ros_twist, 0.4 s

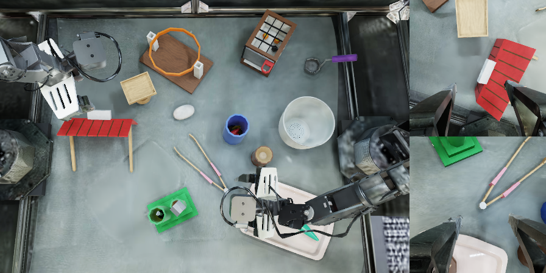R -95 -101 58, 19 57 -80, 98 -5 20, 57. L 119 238 181, 10 -24 -97, -92 -38 0, 65. Camera -122 -7 845, 21 -2 -98, -1 -100 2

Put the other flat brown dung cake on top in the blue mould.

right_twist: {linear: {x: -0.078, y: -0.087, z: 0.002}, angular: {x: -0.58, y: 0.08, z: 0.78}}
right_gripper: {position: 0.058}
left_twist: {linear: {x: 0.000, y: 0.000, z: 0.000}, angular: {x: 0.00, y: 0.00, z: 0.00}}
left_gripper: {position: 0.065}
